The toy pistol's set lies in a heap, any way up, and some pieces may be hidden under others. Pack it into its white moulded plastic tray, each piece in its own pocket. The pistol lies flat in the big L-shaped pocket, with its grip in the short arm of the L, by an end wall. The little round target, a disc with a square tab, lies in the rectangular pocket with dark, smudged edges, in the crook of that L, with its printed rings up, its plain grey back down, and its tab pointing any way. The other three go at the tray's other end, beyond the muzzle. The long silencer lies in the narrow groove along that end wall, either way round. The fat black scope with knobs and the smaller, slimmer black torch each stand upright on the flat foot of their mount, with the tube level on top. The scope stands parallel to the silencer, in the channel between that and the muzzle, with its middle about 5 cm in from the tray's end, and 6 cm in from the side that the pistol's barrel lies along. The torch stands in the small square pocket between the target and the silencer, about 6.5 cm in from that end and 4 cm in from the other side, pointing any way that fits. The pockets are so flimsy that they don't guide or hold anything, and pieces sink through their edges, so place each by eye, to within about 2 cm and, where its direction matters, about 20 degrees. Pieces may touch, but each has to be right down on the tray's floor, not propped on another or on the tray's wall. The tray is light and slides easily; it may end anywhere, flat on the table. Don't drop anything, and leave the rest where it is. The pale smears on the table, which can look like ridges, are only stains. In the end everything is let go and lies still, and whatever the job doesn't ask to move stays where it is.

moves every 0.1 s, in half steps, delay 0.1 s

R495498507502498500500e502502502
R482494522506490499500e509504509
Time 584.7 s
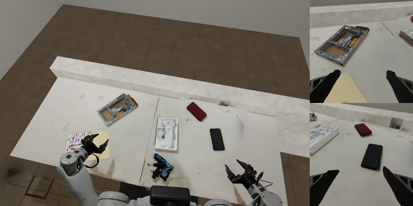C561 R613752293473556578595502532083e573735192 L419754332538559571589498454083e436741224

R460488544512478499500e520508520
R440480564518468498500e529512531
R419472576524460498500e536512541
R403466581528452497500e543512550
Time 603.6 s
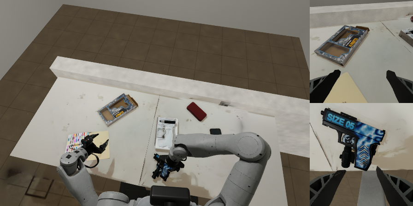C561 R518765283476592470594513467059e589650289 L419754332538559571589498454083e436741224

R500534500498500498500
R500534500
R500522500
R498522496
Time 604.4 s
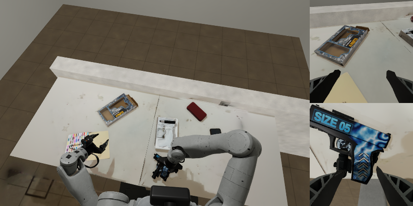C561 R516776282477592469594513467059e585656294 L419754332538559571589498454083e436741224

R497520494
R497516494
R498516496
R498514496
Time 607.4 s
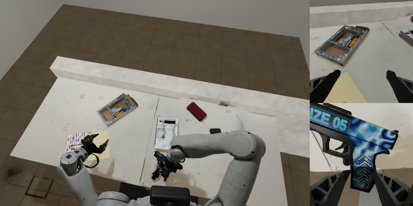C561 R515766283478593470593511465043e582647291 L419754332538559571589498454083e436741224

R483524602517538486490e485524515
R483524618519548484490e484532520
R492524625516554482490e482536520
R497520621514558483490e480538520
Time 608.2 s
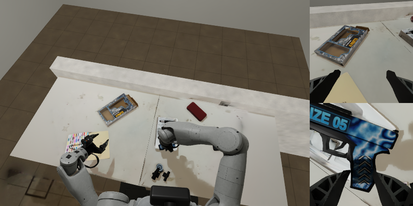C561 R515774324494600500548503412043e576659297 L419754332538559571589498454083e436741224

R507506531499536490490e489524507
R503504516497522494490e490516505
R498502504498508498490e496508502
hold
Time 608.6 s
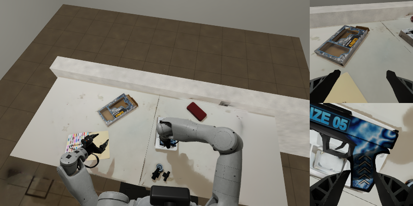C561 R517775330500600500527500404043e573663299 L419754332538559571589498454083e436741224

hold
hold
hold
R498512500500502502490
R498524502
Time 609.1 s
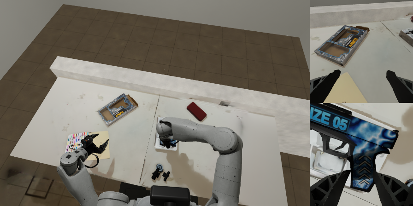C561 R517775330500600500527500404043e573664299 L419754332538559571589498454083e436741224

R498532500498504502490
R498532502498504504490
R496532500
R498526500
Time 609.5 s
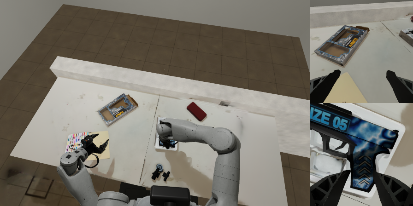C561 R516781330498600500525500403043e573668299 L419754332538559571589498454083e436741224

R500518500
R500514500
R502512502
R500510500
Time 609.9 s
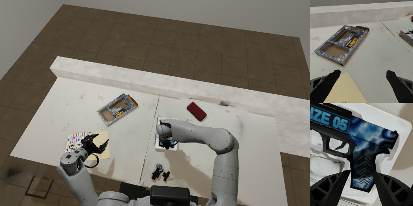C561 R516784330497600499524500403043e573670300 L419754332538559571589498454083e436741224

R500506500500500502514
R500502500500500502507
R502502500500500500505
hold
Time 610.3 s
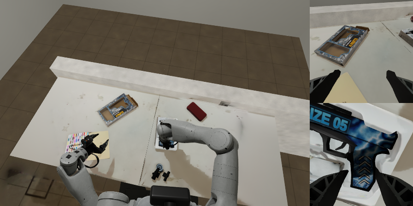C561 R516785331497600499524500403050e573671300 L419754332538559571589498454083e436741224

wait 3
R500496500
R500490500
R500478500
R500470500
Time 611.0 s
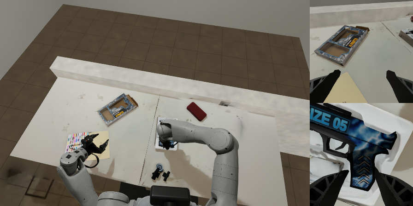C561 R516784330497600499525500403050e573670300 L419754332538559571589498454083e436741224

R500466502
R500466500
R500476502
R498478502500500500511
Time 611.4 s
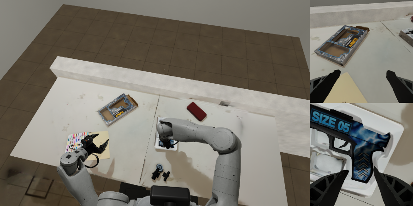C561 R516779330497600500525500403050e574667299 L419754332538559571589498454083e436741224

R500474500500502500511
R498478502500502502507
R500490500
hold
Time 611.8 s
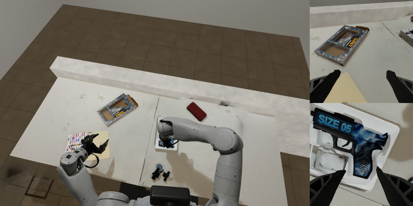C561 R516775331497600500524500403060e575665299 L419754332538559571589498454083e436741224

hold
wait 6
R523496508502502496500e508490497
R584482522503512492500e533468485
R662464535507526485500e567440466
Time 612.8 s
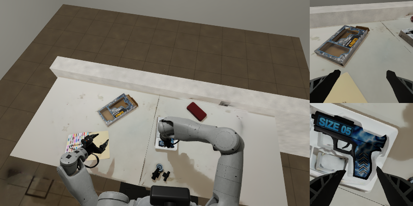C561 R519774331498600500522500403060e578662297 L419754332538559571589498454083e436741224

R720446534506538483500e593422443
R738434508505544487500e605418420
R725434477503548494500e607426400
R686444450500548502500e598444392
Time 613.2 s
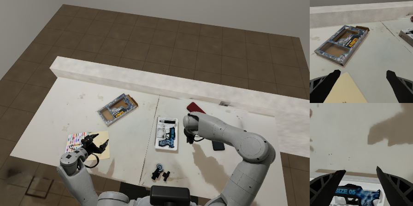C561 R561763334507600502495502400060e595649285 L419754332538559571589498454083e436741224

R635460437499544510500e583464398
R585476440499534512500e562480414
R542490460499520508500e537492446
R515496485500508504500e514498479
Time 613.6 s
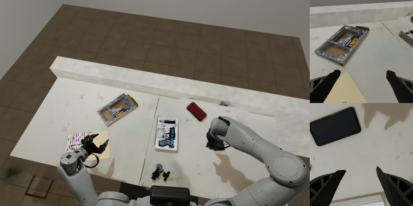C561 R586756323501600500468500405060e610642267 L419754332538559571589498454083e436741224

R504498496
R502500500
hold
hold
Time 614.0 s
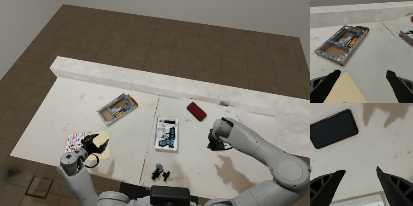C561 R586756322500600500466500406060e612642265 L419754332538559571589498454083e435741223

hold
L514498499500508504500e490496497
L556496495501532514500e465482487
L611500480500560524500e433462476
L656518447494584527500e409442470
L680542401488598523500e399426473
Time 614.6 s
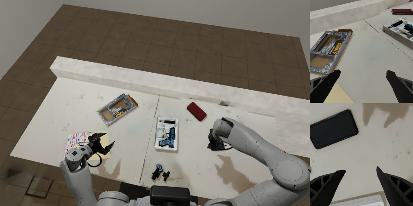C561 R587756322500600500466500406060e612642265 L434754329551563558571507430083e427736221

L677558355481600516500e404416479
L653560327476592506500e416418488
L609548335476572500500e435430496
L559528384482544500500e460452500
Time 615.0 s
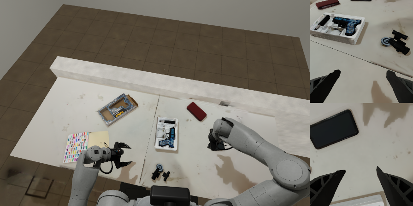C561 R587756322500600500466500406060e612642265 L467763302569571510513501401083e410722217

L523512448492518499500e482478500
L505504487
hold
hold
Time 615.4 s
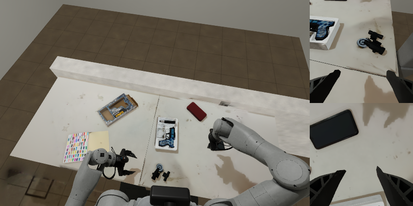C561 R587756322500600500466500406060e612642265 L473765291570571497499496400083e406717217

hold
L504500500500502500500e498500504
L518502502504506498500e495500514
L535504505508514495500e492502527
L549506504508520495500e492504541
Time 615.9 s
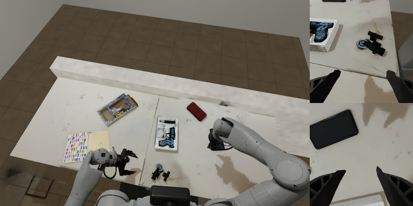C561 R587756322500600500466500406060e612642265 L475766291571570496496498400083e405717219

L557506505509524493500e489504551
L562508502511526493500e487500557
L560512496512528495500e486494562
L555514489512528495500e486488564
